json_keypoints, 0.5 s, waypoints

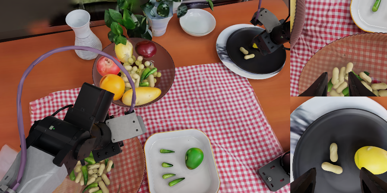R 378 -549 84, 45 0 -89, 18 -98 9, 53. L 285 26 136, 12 -35 -93, -98 10 -16, 24. Camera 117 25 698, 38 -19 -91, -45 -89 0
{"right": {"points": [323.1, -548.9, 191.2, 370.9, -513.1, 80.9, 384.1, -584.2, 87.5]}, "left": {"points": [271.1, 67.3, 247.2, 263.6, 27.9, 131.9, 307.3, 23.5, 139.2]}}

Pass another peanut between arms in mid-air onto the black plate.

{"right": {"points": [323.3, -549.0, 191.2, 371.1, -513.3, 80.9, 384.3, -584.1, 87.4]}, "left": {"points": [298.1, 102.3, 218.9, 296.4, 68.8, 101.7, 338.3, 65.1, 110.0]}}
